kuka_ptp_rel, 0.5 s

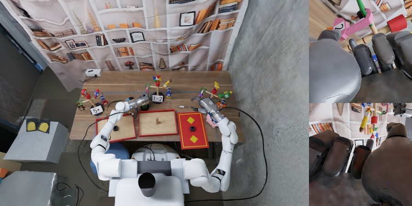R joints -73 -30 34 -112 -10 38 36, 461 -279 329, 40 65 -64, -85 1 -52, 38, tips -40 -141 234, -38 -188 234, -9 -140 134, 11 -142 126, 27 -153 114. L joints 26 33 42 -70 145 11 47, 672 51 142, 97 -21 -15, -18 -96 20, 23, tips -39 152 226, -38 183 227, -13 148 138, 9 151 137, 24 157 120. Camera -110 -33 1416, 47 2 -88, 0 -100 -2

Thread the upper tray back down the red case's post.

R: GRIP(36.7)
L: PTP_REL {A1 0.08, A2 0.13, A3 -0.01, A4 -0.23, A5 -0.06, A6 -0.11, A7 -0.05}
L: GRIP(26.0)
L: SET_index({index_x -0.3, index_y 0.9, index_z 0.3})
